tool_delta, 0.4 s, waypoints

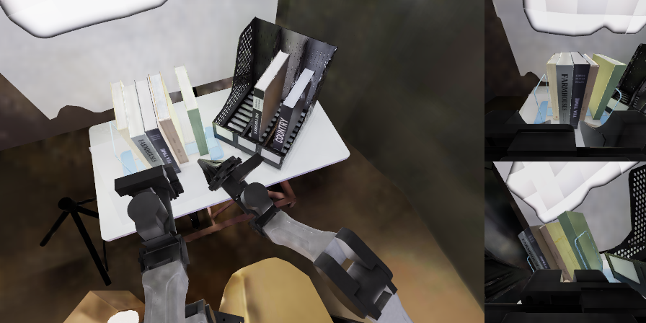R -116 652 318, -68 -20 71, 59 42 69, 0. L -216 604 262, -32 20 92, 94 -1 33, 60. Camera 744, 0 90 44, 100 0 0

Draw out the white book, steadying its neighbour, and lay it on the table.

R481501499501497501500 L500501500499500500499
